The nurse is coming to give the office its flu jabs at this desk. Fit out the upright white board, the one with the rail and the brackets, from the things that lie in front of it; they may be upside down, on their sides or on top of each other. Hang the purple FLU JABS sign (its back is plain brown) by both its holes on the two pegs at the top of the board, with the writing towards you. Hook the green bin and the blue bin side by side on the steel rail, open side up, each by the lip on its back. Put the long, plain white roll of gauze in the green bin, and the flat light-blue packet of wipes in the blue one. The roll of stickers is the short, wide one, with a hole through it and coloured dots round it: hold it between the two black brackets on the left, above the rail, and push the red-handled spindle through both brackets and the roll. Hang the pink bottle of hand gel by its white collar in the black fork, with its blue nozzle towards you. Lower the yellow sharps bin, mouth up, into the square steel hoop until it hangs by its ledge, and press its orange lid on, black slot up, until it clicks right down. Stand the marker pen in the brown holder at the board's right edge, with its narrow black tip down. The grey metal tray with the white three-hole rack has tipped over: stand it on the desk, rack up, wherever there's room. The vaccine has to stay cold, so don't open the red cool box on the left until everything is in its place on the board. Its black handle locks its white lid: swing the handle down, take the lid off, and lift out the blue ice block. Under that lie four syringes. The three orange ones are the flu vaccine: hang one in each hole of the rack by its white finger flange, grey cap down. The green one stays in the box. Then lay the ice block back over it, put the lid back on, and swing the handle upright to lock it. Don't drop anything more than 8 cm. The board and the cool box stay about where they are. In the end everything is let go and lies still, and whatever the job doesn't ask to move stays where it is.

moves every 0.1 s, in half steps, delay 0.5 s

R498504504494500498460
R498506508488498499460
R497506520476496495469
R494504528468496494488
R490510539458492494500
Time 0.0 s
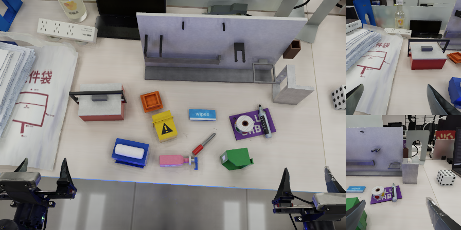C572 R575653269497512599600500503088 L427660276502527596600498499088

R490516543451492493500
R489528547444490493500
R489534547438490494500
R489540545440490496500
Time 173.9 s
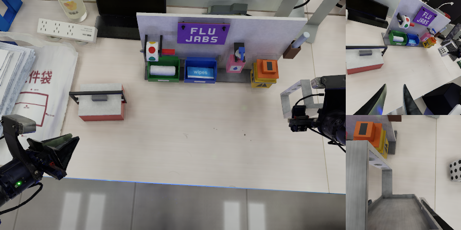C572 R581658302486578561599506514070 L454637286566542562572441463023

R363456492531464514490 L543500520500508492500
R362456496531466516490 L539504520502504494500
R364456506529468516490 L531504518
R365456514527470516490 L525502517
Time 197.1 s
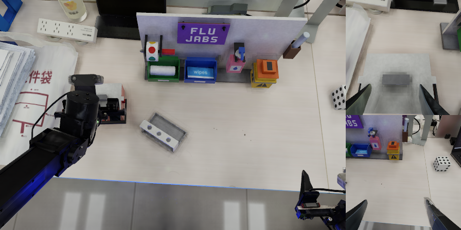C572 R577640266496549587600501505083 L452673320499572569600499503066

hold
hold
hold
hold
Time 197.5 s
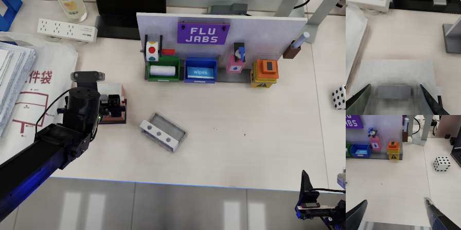C572 R577640266496549587600501505083 L452675322499572569600498503066

hold
L500500500500500500462
L500500500500500500462
L500500500500500500475
L500500500500500500490
L500500500500500500490
L500500500500500500490
hold
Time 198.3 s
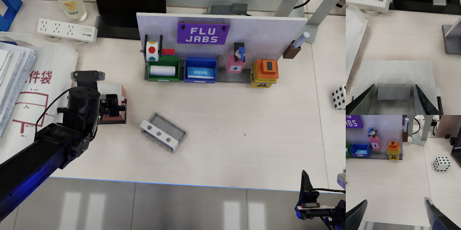C572 R577640266496549587600501505083 L452674322499572570600498503040

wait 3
L500490500
L500480500
L500458494
L499438488
L492434458
L486444431
L478478399
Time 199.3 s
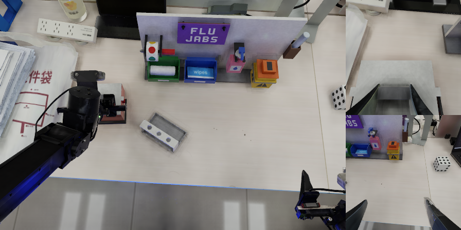C572 R577640266496549587600501505083 L452674322499572569600499503040

L471508383
L471540389
L474554403
L482562431
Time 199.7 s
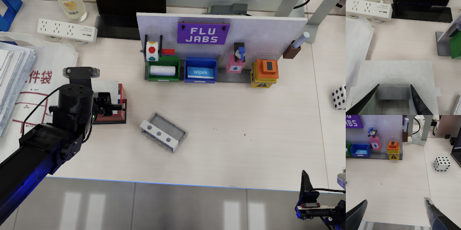C572 R577640266496549587600501505083 L451661316500571570600498502040

L487560455
L493554478
L495550490
L498538502
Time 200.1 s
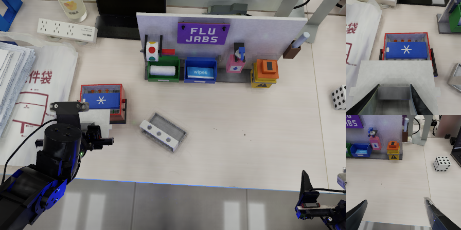C572 R577640266496549587600501505083 L447667294500573569600499501040

L498530504
L498516506
L498508504
L498502502
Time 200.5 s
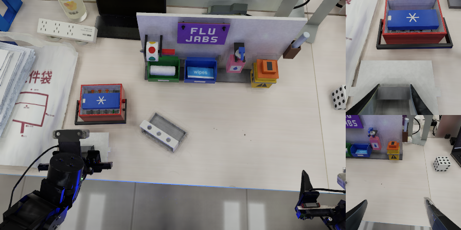C572 R577640266496549587600501505083 L445679286500573569600499502040

hold
L496502500
hold
hold
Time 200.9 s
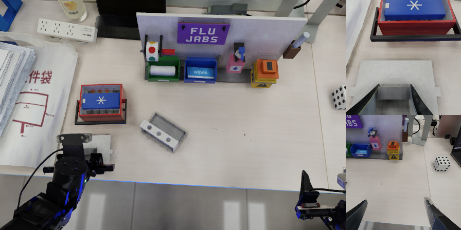C572 R577640266496549587600501505083 L445683287500572570600498502040

hold
hold
hold
hold
